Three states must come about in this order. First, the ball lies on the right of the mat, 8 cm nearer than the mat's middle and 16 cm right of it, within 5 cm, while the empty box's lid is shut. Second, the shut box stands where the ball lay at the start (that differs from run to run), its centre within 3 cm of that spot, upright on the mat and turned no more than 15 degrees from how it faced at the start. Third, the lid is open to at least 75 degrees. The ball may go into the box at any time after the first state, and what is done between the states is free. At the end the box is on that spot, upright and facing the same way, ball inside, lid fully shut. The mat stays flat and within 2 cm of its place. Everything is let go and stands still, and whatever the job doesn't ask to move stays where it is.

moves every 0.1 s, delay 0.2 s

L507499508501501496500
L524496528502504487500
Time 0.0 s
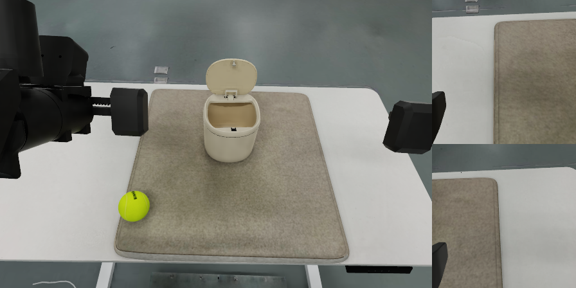C556 R579573309506561579600500492086 L455577321504567574600501493086

L546494550502507477500
L562495562501510470500
L567498560499511468500
L560501548497511472500
L540502530497508482500
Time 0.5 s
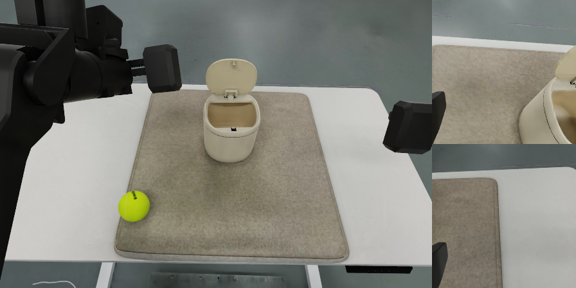C556 R579573309506561579600500492086 L480576347541557571589459481086

L517501512499504493500
L503499502
hold
hold
hold
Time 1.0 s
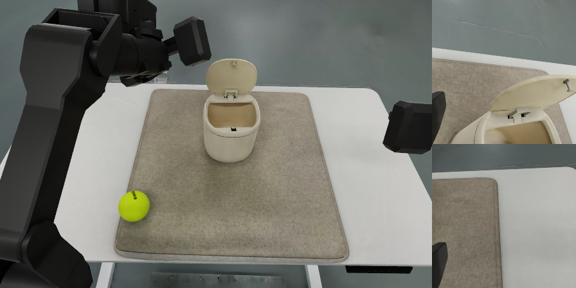C556 R579573309506561579600500492086 L488577352551553568583449477086

hold
R497501502
R487505508499496500500
R473511516498492501500
R459517523498489500500
R444521526498486500500
R430527525497483500500
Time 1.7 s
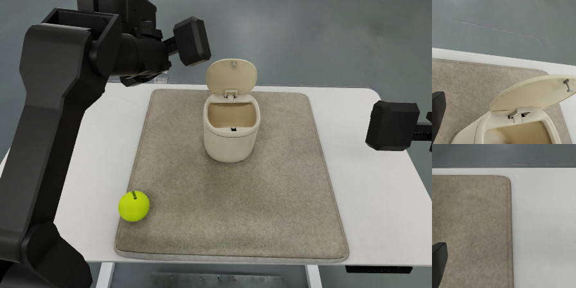C556 R566578316497563578600500505086 L488577352551553568583449477086

R417533521496481500500
R406536513496479500500
R399539502496478499500
R395542489496478498500
R395543477496479498500
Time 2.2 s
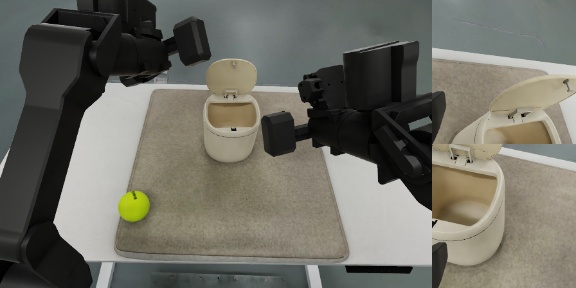C556 R526594323473567569593500535086 L488577352551553568583449477086

R400544466497479498500
R408543457497480498500
R419540452498482498500
R432535451498484498500
R447529456499487498500
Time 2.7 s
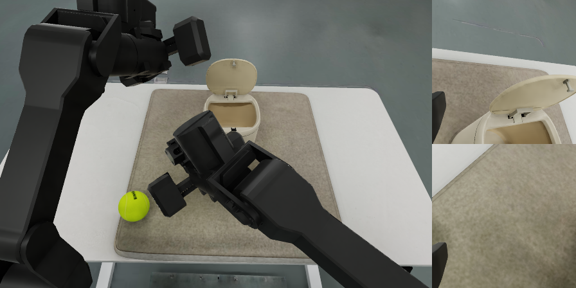C556 R478616305455573552575500566086 L488577352551553568583449477086

R464521466499491499500
R479514479499495499500
R492505492
hold
hold
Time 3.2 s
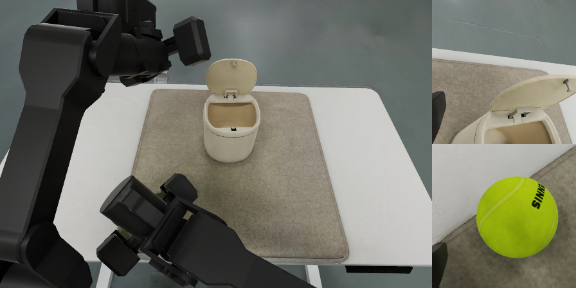C556 R462626290449575543565500576086 L488577352551553568583449477086

hold
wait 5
R497504503 L504502503502500499460
R494508507 L508503506504500497460
R491511508 L511506508504500496460
R491511507 L510506508503501497460
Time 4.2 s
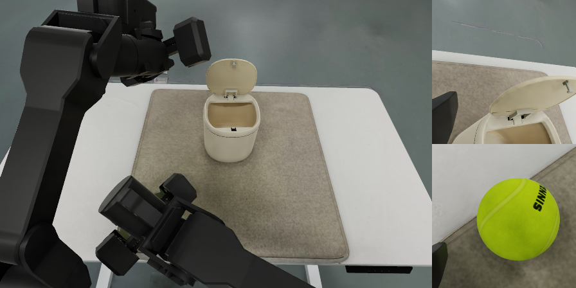C556 R461627291449574544565500576086 L489577353552550569583449476051

R492510507 L510506508504501497471
R492510508 L510505508504501497482
R492510508 L510506508504500497500
R493509507 L509505507503500497500
R495505504 L506504504
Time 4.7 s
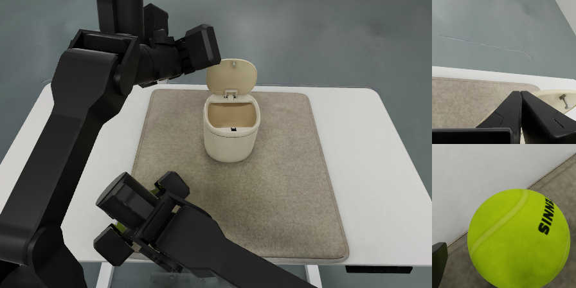C556 R457632295450574544566500575086 L494580357555543572579446471000

R496504504 L502501501
R496504504
R497504503500500500466
R499502500500500500466
R500501499500500500480
